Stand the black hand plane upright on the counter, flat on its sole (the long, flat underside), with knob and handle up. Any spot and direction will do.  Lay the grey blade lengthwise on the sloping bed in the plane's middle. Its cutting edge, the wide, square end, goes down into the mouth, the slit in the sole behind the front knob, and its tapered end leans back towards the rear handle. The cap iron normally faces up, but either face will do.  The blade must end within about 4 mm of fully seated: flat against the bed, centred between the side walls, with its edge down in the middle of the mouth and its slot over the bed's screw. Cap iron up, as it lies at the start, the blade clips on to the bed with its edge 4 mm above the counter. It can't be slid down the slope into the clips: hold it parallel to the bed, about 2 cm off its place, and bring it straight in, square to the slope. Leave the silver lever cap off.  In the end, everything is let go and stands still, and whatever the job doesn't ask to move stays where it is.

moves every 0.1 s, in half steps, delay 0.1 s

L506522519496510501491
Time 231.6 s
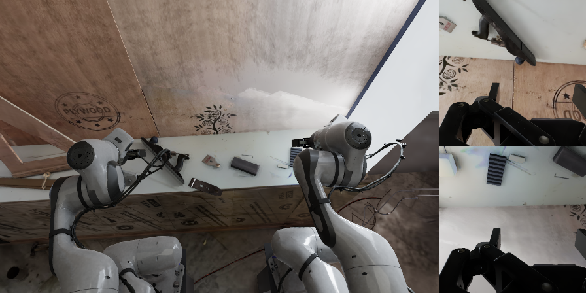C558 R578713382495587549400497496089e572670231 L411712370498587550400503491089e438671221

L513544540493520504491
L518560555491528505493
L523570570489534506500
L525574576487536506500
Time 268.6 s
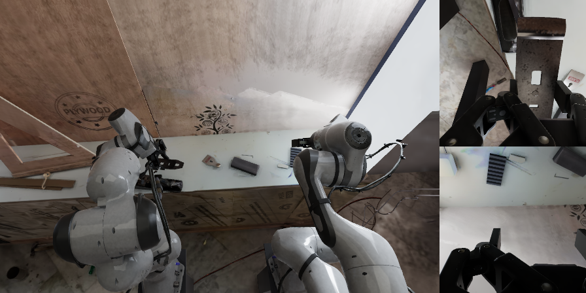C558 R578713382495587549400497496089e572670231 L432759385532595495524497597050e437643285

L413518523491490472490
L413532524489490472490
L411540525489490472490
L411548525488490470490
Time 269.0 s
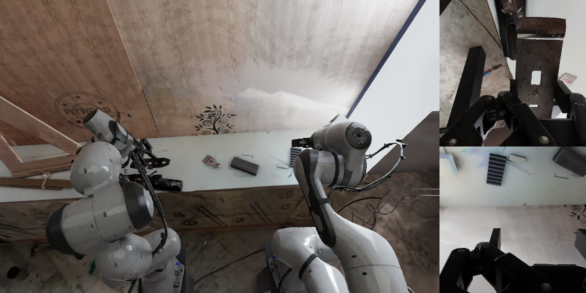C558 R578713382495587549400497496089e572670231 L418759386545589495519497598050e430644292

L411554525488490470490
L417554523489490472490
L425560523489492474490
L437560521491494478490
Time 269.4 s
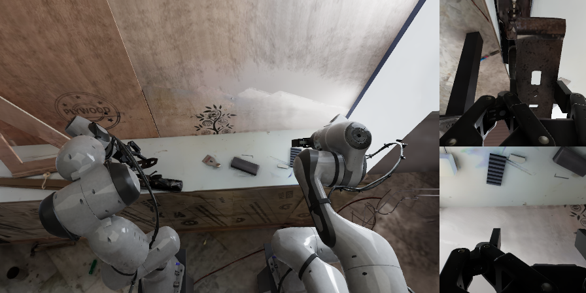C558 R578713382495587549400497496089e572670231 L406765387557582494514498599050e421647304

L449558519491496480490
L463546516493498485490
L471542514494498487490
L478536511494498489490
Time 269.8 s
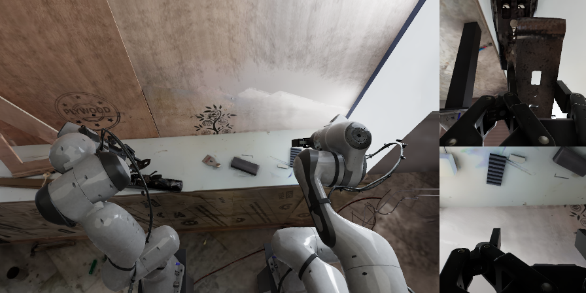C558 R578713382495587549400497496089e572670231 L399772389564576494512498599050e412651313

L482534508495498491490
L483532506496498493490
L484530503494498494490
L486528503494498494490
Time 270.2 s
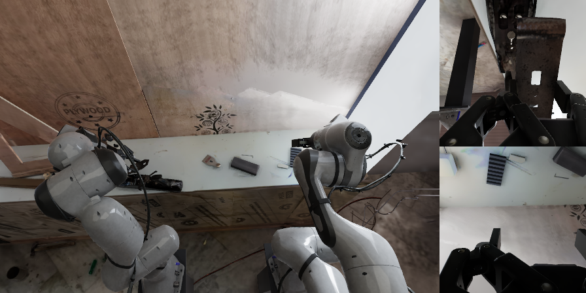C558 R578713382495587549400497496089e572670231 L397776390567574494512498599050e409654317

L486528503494498494490
L486528503496498493490
L488524502494500496490
L490518501494500496490
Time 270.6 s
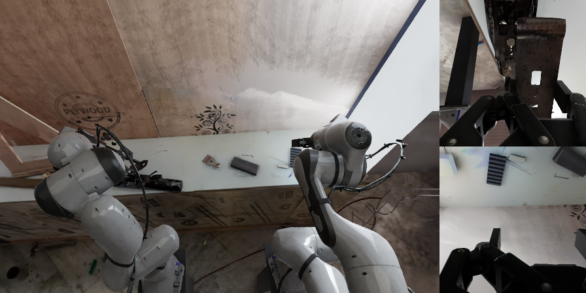C558 R578713382495587549400497496089e572670231 L396778390569572493511498599050e407656319

L494514500
L494510500
L495510497
L495510497
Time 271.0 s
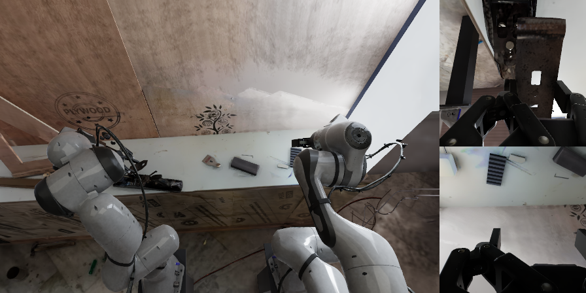C558 R578713382495587549400497496089e572670231 L395779391570571493512498599050e406657320

L495512497
L495512497
L495512497
L495512497
L495512497
L495510497
L495508497
L497504499
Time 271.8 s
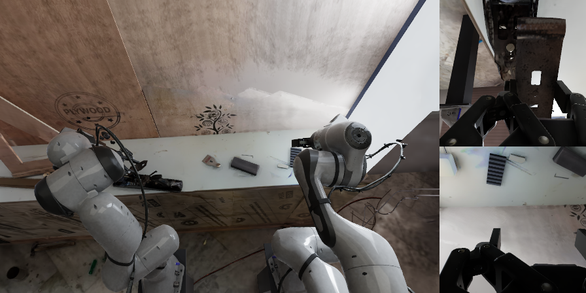C558 R578713382495587549400497496089e572670231 L395780391570571492512499599050e405658321

hold
hold
hold
hold
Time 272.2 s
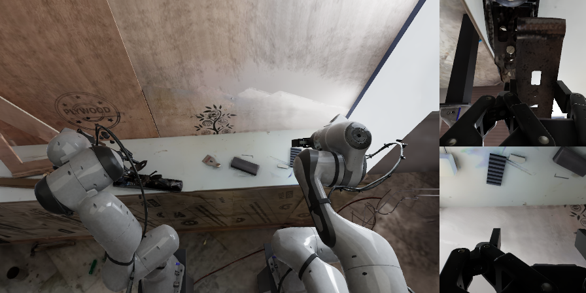C558 R578713382495587549400497496089e572670231 L395780391571570492511500599050e404658321

hold
L501498496
L501498496
L501498496
L501498496
L498504480
L496506468
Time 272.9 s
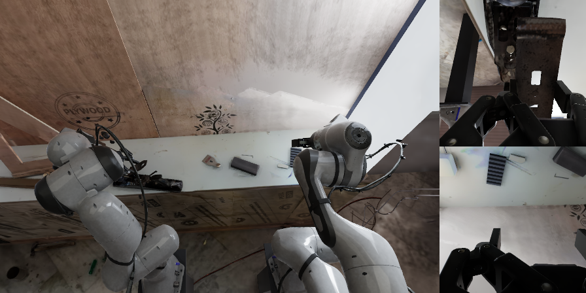C558 R578713382495587549400497496089e572670231 L395780391570570492511501599050e404658321

L495508466
L496508461
L498508461503498501490
L498508463
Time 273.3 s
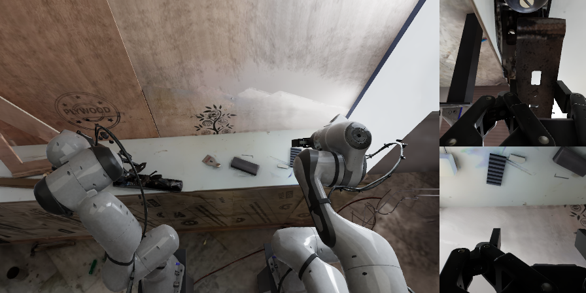C558 R578713382495587549400497496089e572670231 L394782388571570491511502599050e404658321

L499506466
L502510474507502502490
L502514480508502504490
L503520484508502504490
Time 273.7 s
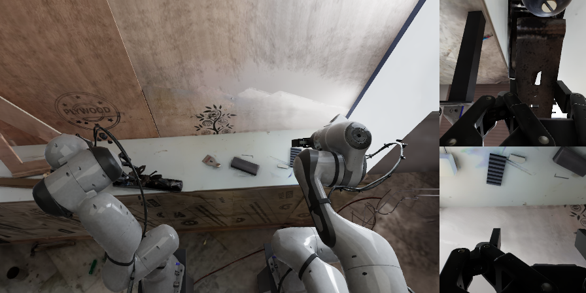C558 R578713382495587549400497496089e572670231 L394783384571569491510503599050e404658320

L502518487506502504490e497494484
L503514489506502504490e497494484
L501510491506500504490
L500508494506500504490
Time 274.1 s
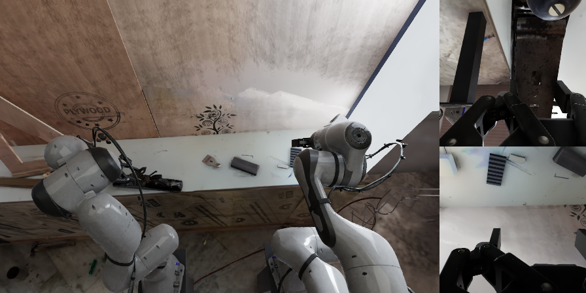C558 R578713382495587549400497496089e572670231 L394784383571570491510503599050e403658320

L500508494506500504490
L501506496506500504490
L501506496506500504490
L503506495506500504490
L503506495506502504490
L502506493506502504490
L502506493506500504490
L500506494506500504490
L500506494506500504490
L500506494506500504490
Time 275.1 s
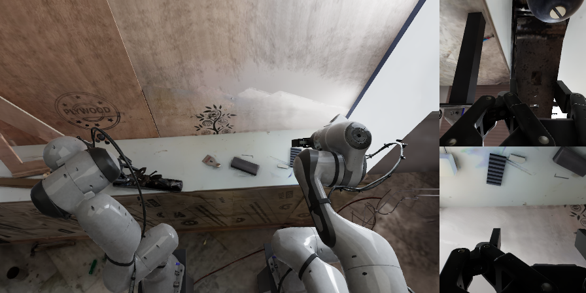C558 R578713382495587549400497496089e572670231 L394785383571570491510502599050e403658319

L503504495505502503490
L503504495505502503490
L503504495505502503490
L502504493505502503490
L500504494505500503490
L500504494
L501504496506500504490
L501504496506502504490
L503504497506502504490
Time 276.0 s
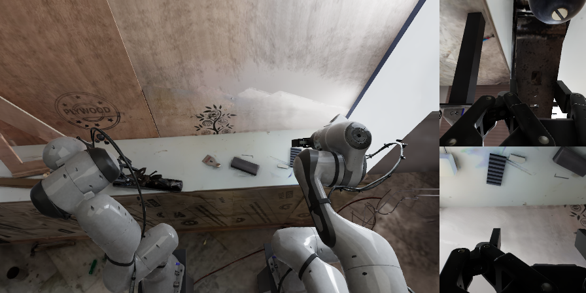C558 R578713382495587549400497496089e572670231 L394785383571570491510502599050e403658319

L503502495
L501502496
L501502496
L501502496
L500502494
L500502494
L502500493
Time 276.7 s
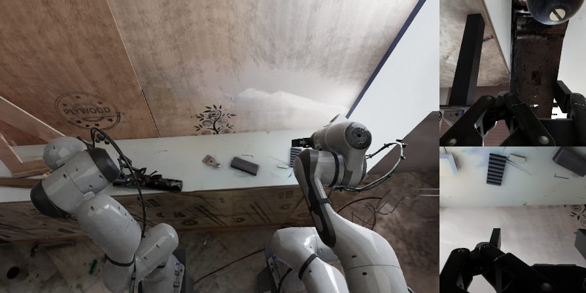C558 R578713382495587549400497496089e572670231 L394785383571570492510501599050e403658319

L501500496
hold
hold
hold
L507508496
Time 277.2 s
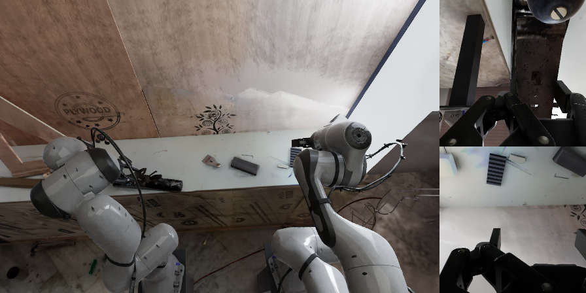C558 R578713382495587549400497496089e572670231 L394785383570571492510501599050e403657319

L515514495
L520518496
L522520497
L521518499
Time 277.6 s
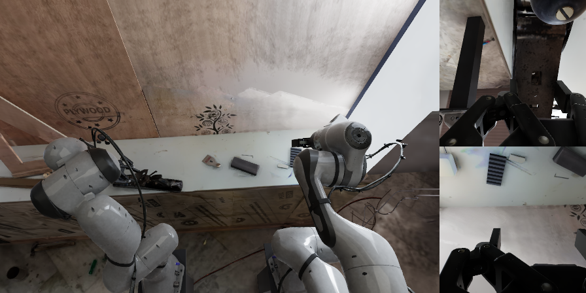C558 R578713382495587549400497496089e572670231 L395787382570571492511501599050e403657319

L519516500
L517516501
L518514503
L518514503501496496490
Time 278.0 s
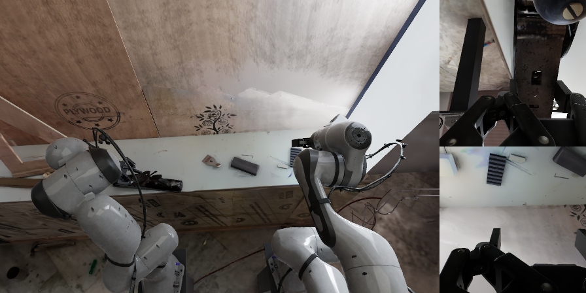C558 R578713382495587549400497496089e572670231 L397789382569572491512501599050e404657319

L520516502e487506500
L520516502501496496490e485508501
L518518503500496494490
L512520504498496494490
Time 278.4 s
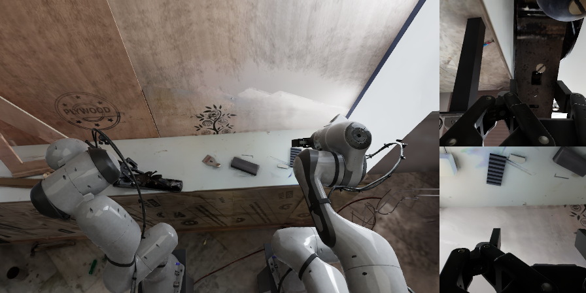C558 R578713382495587549400497496089e572670231 L399790381569572492512500599050e403657318

L514522504497496492490
L516528503497498492490
L516532503497498491490
L515530501497498491490
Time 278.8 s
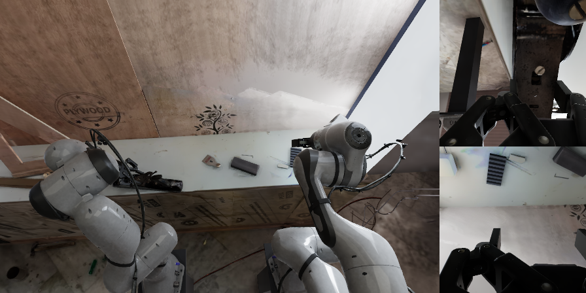C558 R578713382495587549400497496089e572670231 L399791381569572492511500599050e402658318

L515526501497498491490
L513522502497498492490
L509518503499498492490
L508516504499498492490e479514507
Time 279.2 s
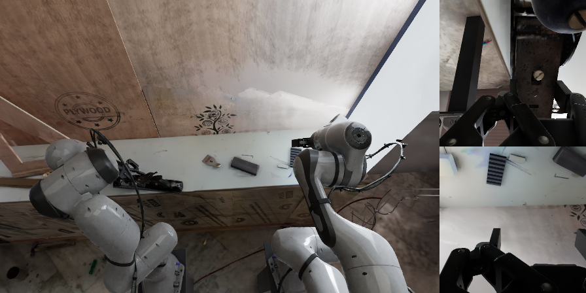C558 R578713382495587549400497496089e572670231 L400793381570571492511500599050e401658319

L508516504499498492490
L508516504500498494490
L508516504498498494490
L508516504
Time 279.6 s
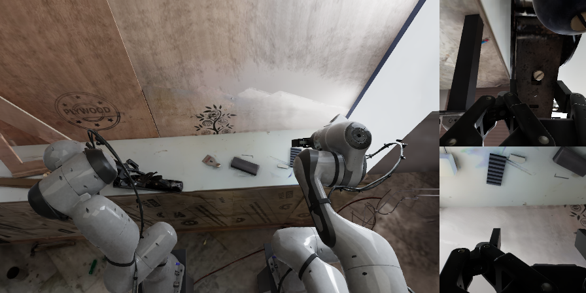C558 R578713382495587549400497496089e572670231 L400793381571570492511500599050e401659319

L508516504
L508516504
L508516504
L508516504
L508516504
L506516504
L503512503
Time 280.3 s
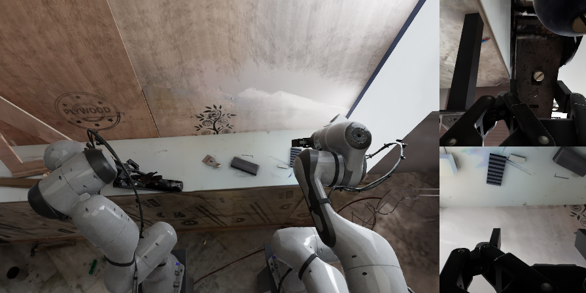C558 R578713382495587549400497496089e572670231 L401793381571570492511500599050e400659319

L503512503
L503512503
L503512503499500496523
L503512503499500496523
L503512503499500496523
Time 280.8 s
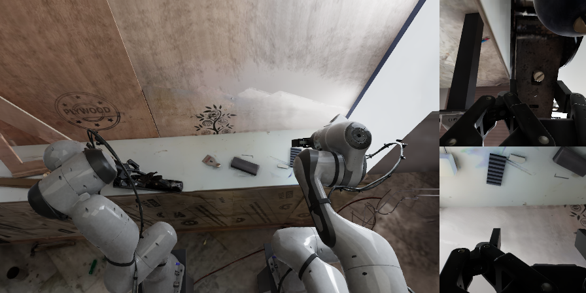C558 R578713382495587549400497496089e572670231 L401793381571570492511500599053e400659319

L501510504499500498516
L496502508502500499507
L493496511
L491492511
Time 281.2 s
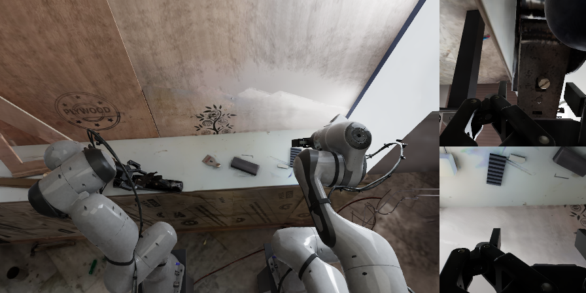C558 R578713382495587549400497496089e572670231 L402796380573568491511502599073e399660320

L491492511
L493492511
L492492509
L492492509
L494494508
L494488502
L495482497501500504500
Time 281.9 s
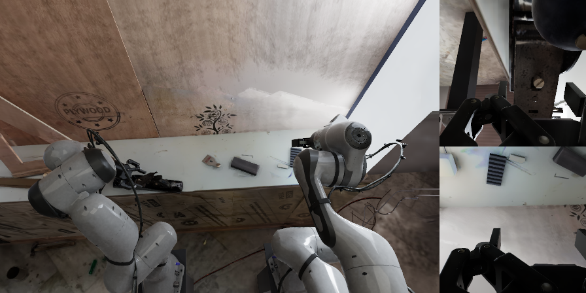C558 R578713382495587549400497496089e572670231 L401795382572569492511501599073e399660320

L484466495
L471450495
L460418494
L451396491
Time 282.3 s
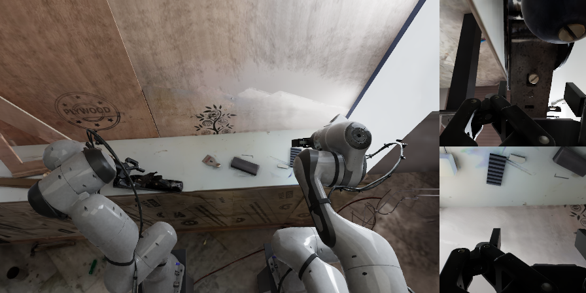C558 R578713382495587549400497496089e572670231 L399792383572569493511499599073e399659319

L446374489
L443362487
L460396486495500504500
L476436485495500504500
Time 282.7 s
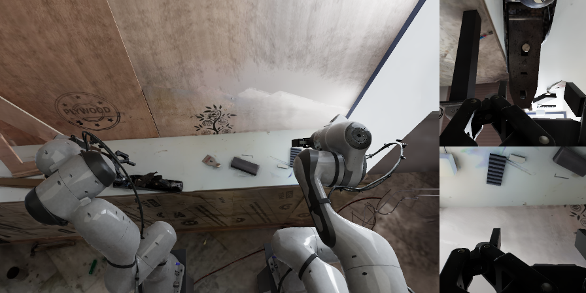C558 R578713382495587549400497496089e572670231 L393778384572569494511497599073e402656315

L492472484492500503500
L501492483492500501500
L501498483492500501500
L501498485492500503500
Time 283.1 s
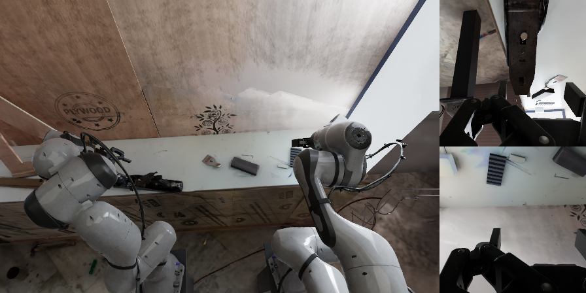C558 R578713382495587549400497496089e572670231 L390771384572570495511497599073e404654312

L501498485492500503500
L501498485492500503500
L501498485492500503500
L501498485492500503500
L502496487494500502500
L501496489
L502496493
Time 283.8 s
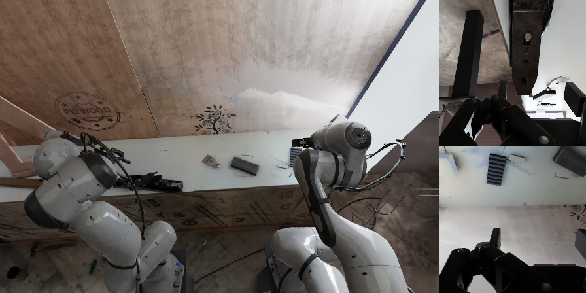C558 R578713382495587549400497496089e572670231 L390771383571570493511499599073e404654312

L502496493
L503496495
L503496495
L503496495
L503496495
L503496495
L503496495
L501496496
L501496496
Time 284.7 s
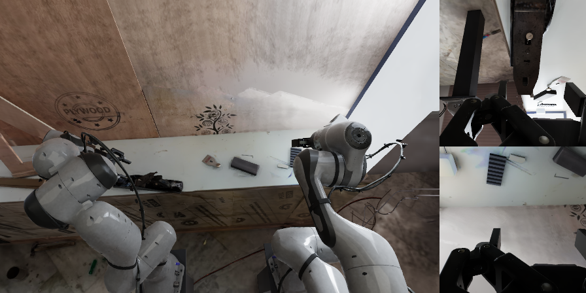C558 R578713382495587549400497496089e572670231 L390771382571570493511500599073e404654312

hold
hold
hold
hold
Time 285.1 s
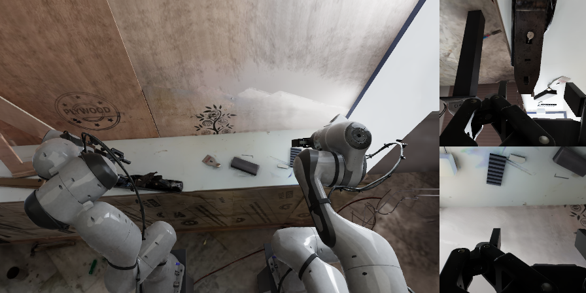C558 R578713382495587549400497496089e572670231 L390770382571570493511500599073e404654312

hold
hold
hold
hold
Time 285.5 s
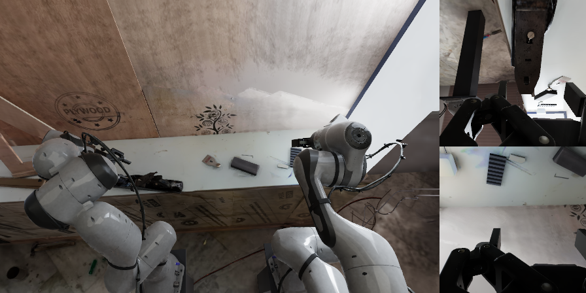C558 R578713382495587549400497496089e572670231 L390770382571570493511500599073e404654311

hold
hold
hold
hold
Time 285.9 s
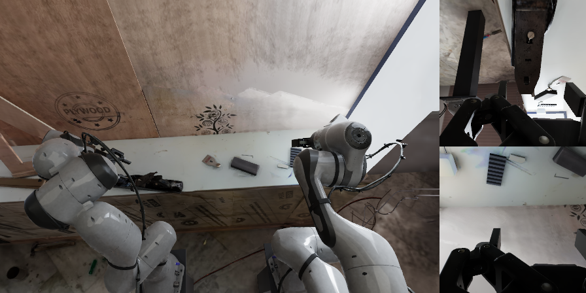C558 R578713382495587549400497496089e572670231 L390770382571570493511500599073e404654312

hold
hold
hold
hold
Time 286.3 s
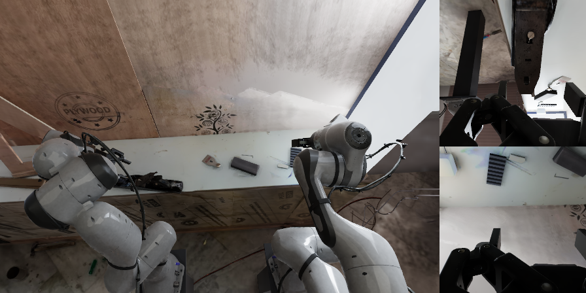C558 R578713382495587549400497496089e572670231 L390770382571570493511500599073e404654311

done
